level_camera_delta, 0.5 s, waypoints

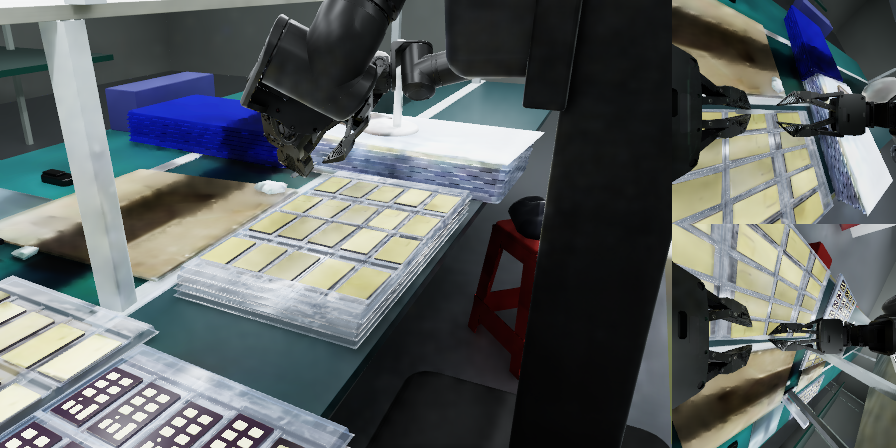R -40 365 1252, -56 61 -57, -83 -36 43, 37. L -81 376 1189, 2 72 69, 83 37 -42, 10. Camera 516, 0 39 92, 100 0 0

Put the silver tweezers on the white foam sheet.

R479515482500499502494 L500496503501501500490
